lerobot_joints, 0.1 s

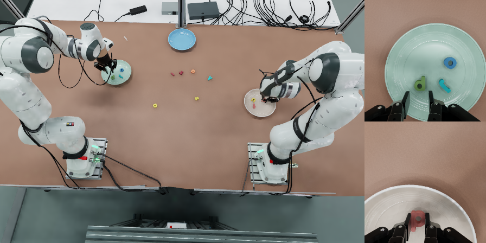R joints 4 3 -6 -164 3 168 39, 350 -542 24, 0 1 -100, -70 -71 -1, 24. L joints 9 15 -17 -134 6 146 -26, 503 448 77, -1 0 -100, 22 -98 0, 33. Camera -290 -19 1198, 38 0 -93, 2 -100 1
{"right_j1.pos": 4.0, "right_j2.pos": 2.9, "right_j3.pos": -5.9, "right_j4.pos": -164.0, "right_j5.pos": 3.3, "right_j6.pos": 168.0, "right_j7.pos": 39.1, "right_grip.pos": 27, "left_j1.pos": 9.1, "left_j2.pos": 14.9, "left_j3.pos": -16.8, "left_j4.pos": -134.2, "left_j5.pos": 5.9, "left_j6.pos": 146.1, "left_j7.pos": -25.8, "left_grip.pos": 37}

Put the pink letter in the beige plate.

{"right_j1.pos": 4.1, "right_j2.pos": 2.7, "right_j3.pos": -6.0, "right_j4.pos": -164.3, "right_j5.pos": 3.3, "right_j6.pos": 168.1, "right_j7.pos": 39.0, "right_grip.pos": 0, "left_j1.pos": 9.1, "left_j2.pos": 14.9, "left_j3.pos": -16.8, "left_j4.pos": -134.2, "left_j5.pos": 5.9, "left_j6.pos": 146.1, "left_j7.pos": -25.8, "left_grip.pos": 37}
